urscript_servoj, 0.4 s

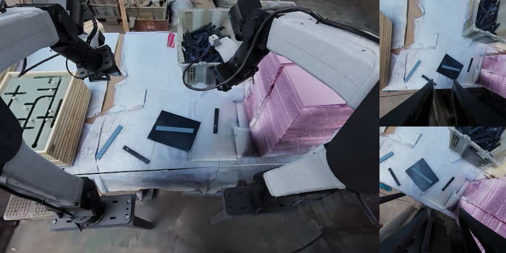R joints 12 83 69 -55 -2 -19, 318 -157 355, 34 10 -94, 50 -86 9, 55. L joints 0 93 73 -48 13 -14, 375 191 343, 38 -23 -90, 14 -94 30, 35. Camera -72 -4 768, 50 -7 -86, -7 -100 4
servoj([0.2106, 1.4517, 1.1993, -0.9586, -0.0324, -0.3268]) # right
rq_move(113) # right
servoj([0.0018, 1.6170, 1.2778, -0.8349, 0.2329, -0.2458]) # left
rq_move(164) # left

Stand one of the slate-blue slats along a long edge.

servoj([0.2793, 1.5849, 1.1222, -0.8256, -0.0298, -0.4501]) # right
rq_move(114) # right
servoj([-0.0297, 1.7538, 1.2069, -0.6337, 0.3432, -0.3625]) # left
rq_move(166) # left
